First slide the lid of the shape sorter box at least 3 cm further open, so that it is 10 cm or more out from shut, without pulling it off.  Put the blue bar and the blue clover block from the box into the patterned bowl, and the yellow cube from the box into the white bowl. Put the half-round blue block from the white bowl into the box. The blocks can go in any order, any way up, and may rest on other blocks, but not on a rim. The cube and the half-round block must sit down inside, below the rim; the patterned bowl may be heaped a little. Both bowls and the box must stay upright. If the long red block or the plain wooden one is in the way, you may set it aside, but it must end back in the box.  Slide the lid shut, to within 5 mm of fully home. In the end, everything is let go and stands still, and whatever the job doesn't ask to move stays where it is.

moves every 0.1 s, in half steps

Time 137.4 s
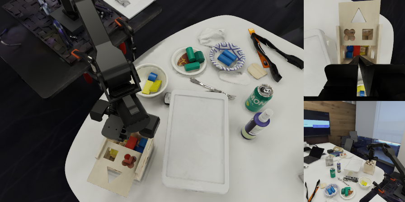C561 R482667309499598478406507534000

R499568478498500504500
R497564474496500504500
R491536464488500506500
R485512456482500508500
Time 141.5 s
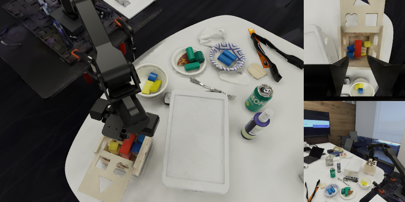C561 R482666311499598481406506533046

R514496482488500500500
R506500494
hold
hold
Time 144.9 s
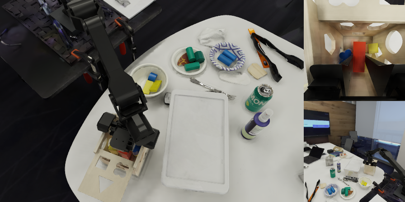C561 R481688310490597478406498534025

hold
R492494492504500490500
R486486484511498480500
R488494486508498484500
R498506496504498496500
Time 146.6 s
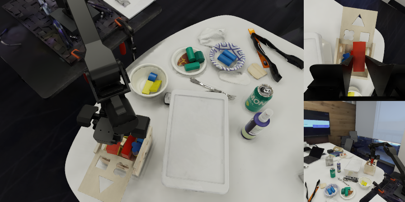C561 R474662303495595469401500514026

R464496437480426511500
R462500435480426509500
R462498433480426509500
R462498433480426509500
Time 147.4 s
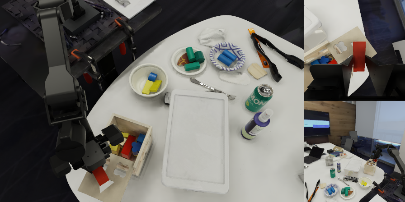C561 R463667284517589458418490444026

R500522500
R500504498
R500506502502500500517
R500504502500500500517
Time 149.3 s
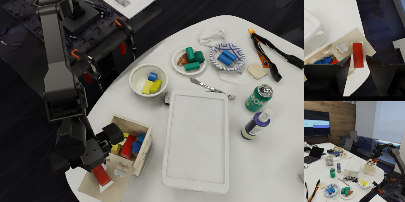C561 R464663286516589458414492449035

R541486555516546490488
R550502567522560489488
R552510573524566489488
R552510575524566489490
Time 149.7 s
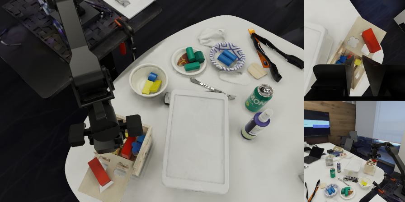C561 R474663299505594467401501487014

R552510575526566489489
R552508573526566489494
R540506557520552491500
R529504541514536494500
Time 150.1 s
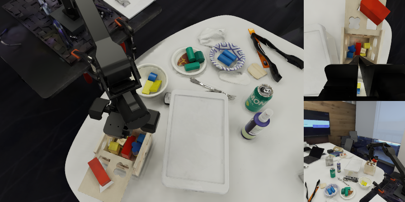C561 R483663312499598480404505528000

R514502518506518498500
R506502506
hold
hold
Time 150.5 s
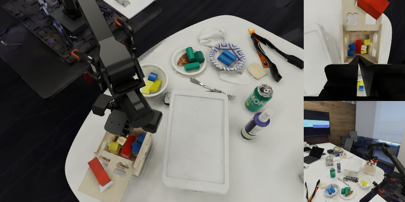C561 R484664313498598482406505534000

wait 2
R518516492502496482540
R536532485505494466540
R546542483507494458540
R546542485507494458540
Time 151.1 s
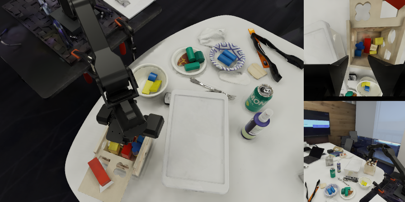C561 R490670311520597485408524532055

R536542489507496468536
R526542491505498480523
R516542492502498492500
R512542496
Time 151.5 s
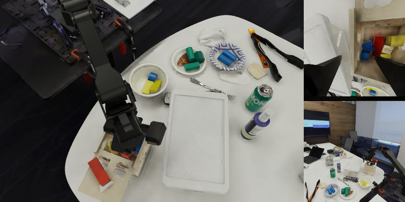C561 R495679309532594488411534532085

R512536498
R514530498502500498500
R510516500
R504504500
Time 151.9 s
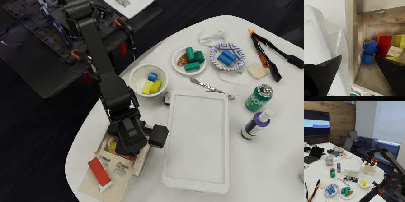C561 R497684309532594489412534532085

hold
hold
R504508502504502496500
R508516506508504492500
R506524506508502492500
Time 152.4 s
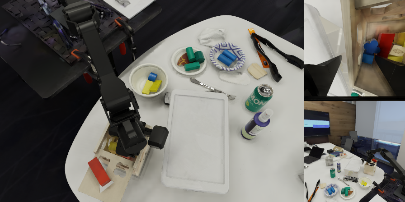C561 R497685310535593491413536534085

R504526504504502494500
R502526500
R504530502502500496500
R500500500500500500500
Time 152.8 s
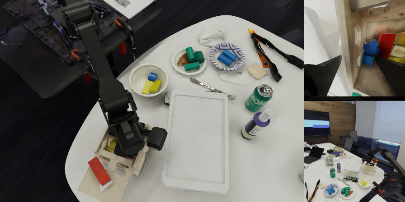C561 R497685309537592491415538536085

R500500500500500500500
R506488492494498498500
R496488500
R498494502
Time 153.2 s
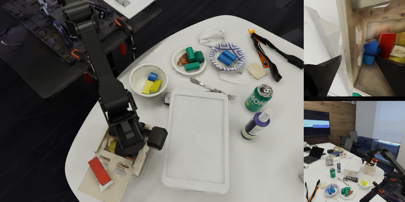C561 R498685309537592491415538536085

hold
hold
hold
hold
R500498502500498504500
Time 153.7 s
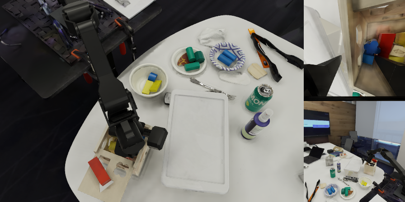C561 R497685309537592491414538536085

R498496502498496512500
R498502502498498510500
R500504500
R502508502504500494500
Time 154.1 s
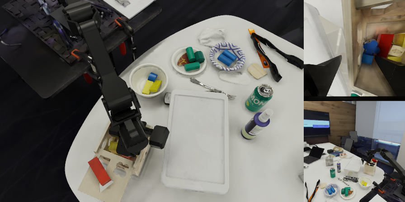C561 R497685310533594491412534534085

R504502502506502490500
R504504502504502492500
R500510502
R500512500
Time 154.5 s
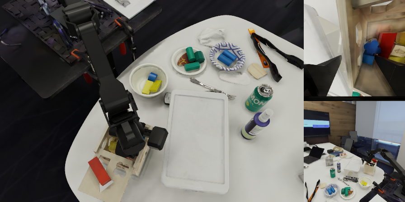C561 R498685310537592492414537536085

R500512502
R500514500
R500518502
R502520502
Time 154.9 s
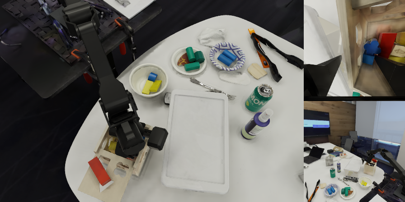C561 R498685309537592492415538536085

R500524504
R500522504
R500500500500500500500
R500500500500500500500
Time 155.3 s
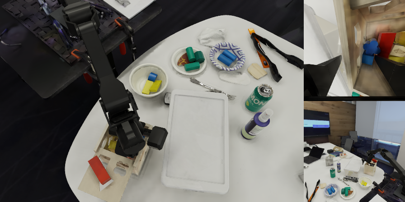C561 R497686310536593493414536537085

R498508506
R500508504
R500508504
R498508502500500504500
R498508500498498504500
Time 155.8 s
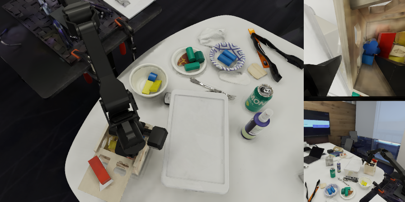C561 R497686310536593492414536537085

R498506496496498504500
R498506496496498506500
R498500498
R500494500
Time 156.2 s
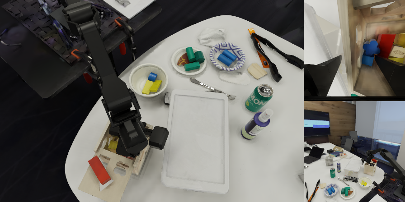C561 R497686310533594491413534535085

R500498504
R502498506502498498500
R504500508504498498500
R504500508504500498500
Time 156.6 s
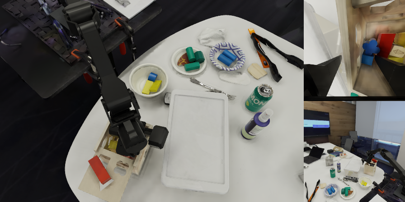C561 R497686311534594492413535535085

R506500504
R506502502502502498500
R504504500
R502508500
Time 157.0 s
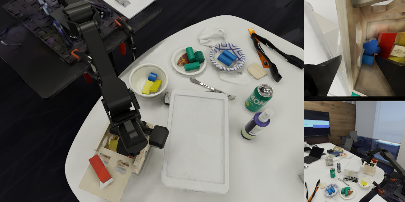C561 R498686311535593493413535536085

R502510500
R500512500
R502510504
R502508504
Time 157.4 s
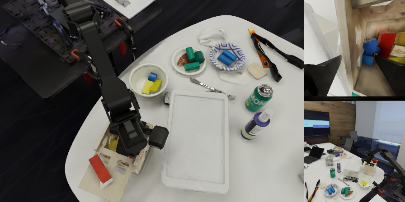C561 R498686311535593493414535537085

R502508504
R502510502
R502508502
R502508502
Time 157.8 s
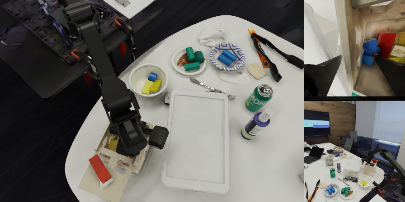C561 R498686311535593493414535537085

R502508502
R502508502
R502510504
R500510502
R502510504
R502508504
R502508502
R500508500500498500500
R498506498498496502500
R494506496
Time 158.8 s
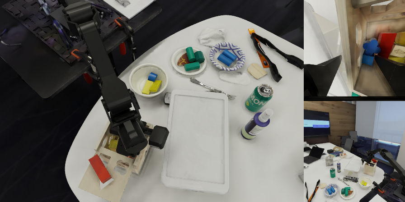C561 R498686311535593493413535535085

R494504494496496502500
R494506496
R496506498
R498506500
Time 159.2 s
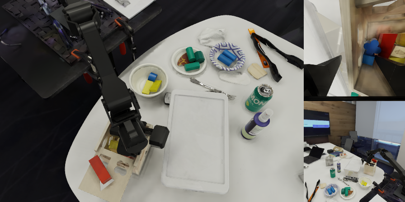C561 R498686311535593492413536534085

R496506498
R496508500
R498506500
R496508498
R494508498
R496508500
R496508500
R496508500
R496508500
R496508500
R494508496
R494508492498498502500
R494508494
R494508500
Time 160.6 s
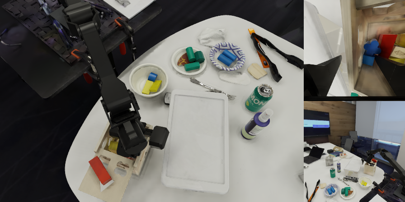C561 R498686310535593491413536533085

R494508500
R494510500
R496510500
R496508500
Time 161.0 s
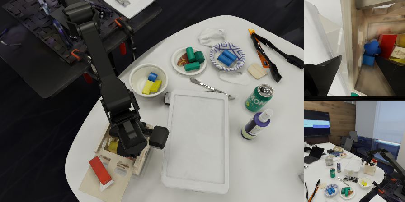C561 R498686310535593491413536533085

R496510500
R496510500
R496510500
R496510500
R496508500
R496508500
R494510500
R496506502
R498502504502498502500
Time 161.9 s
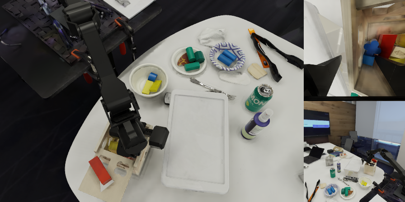C561 R498686310535593491413536532085

R500500506502496502500
R500498506
R502500510496482504500
R504502514490468508500
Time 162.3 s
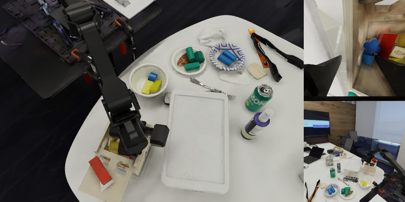C561 R498686311534594493409535525085

R502500508492476506500
R500498502498492502500
R500496498
hold
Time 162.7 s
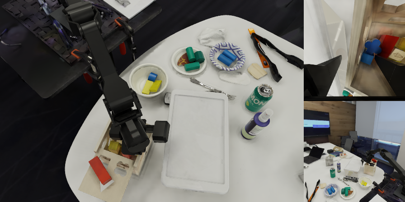C561 R498686312533594494407534517085

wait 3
R500500498
R502504498498502500500
R502506498
R502506498496500500500
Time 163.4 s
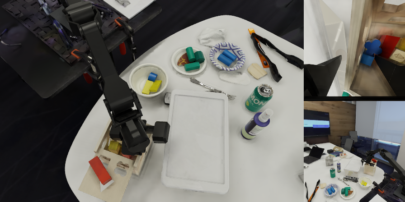C561 R498687312533594493408534517085

hold
hold
hold
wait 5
R500502498502502500500
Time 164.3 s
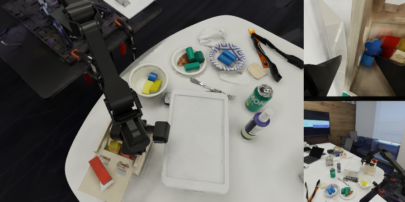C561 R498688312533594492407534517085

R500506498
R498506498502504498500
R500506498504506498500
R500504500
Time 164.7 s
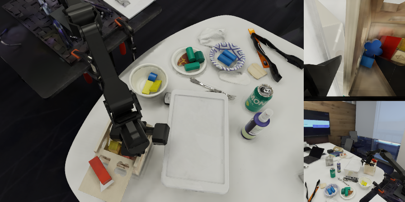C561 R498689311533594493408534520085

hold
hold
hold
hold
R504498496
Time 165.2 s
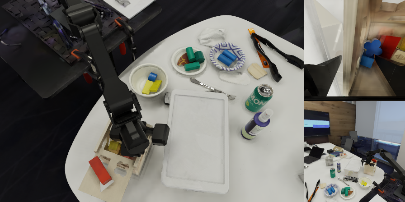C561 R498689311533594493408534521085

R506500496500502498500
R504500496500504498500
R500500496500506498500
R498502496
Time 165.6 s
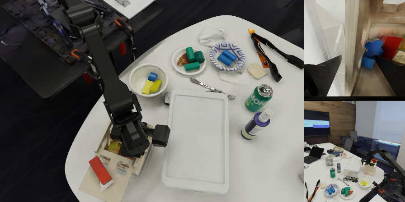C561 R499689310534594492409535523085

R498500494498504500500
R498500492498506500500
R498500494498506500500
R496500500500502500500
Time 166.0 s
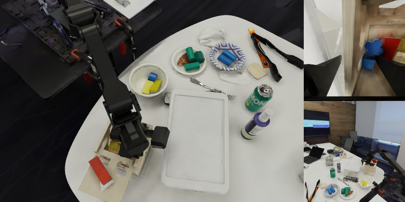C561 R498689309534593490410536525085

R494502504502496502500
R498502508502494502500
R500500508500494502500
R502500508500494500500
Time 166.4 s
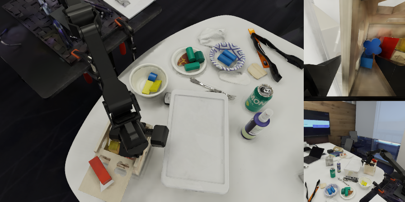C561 R498689310533594491409534523085

R504500508502492500500
R502502506
hold
hold
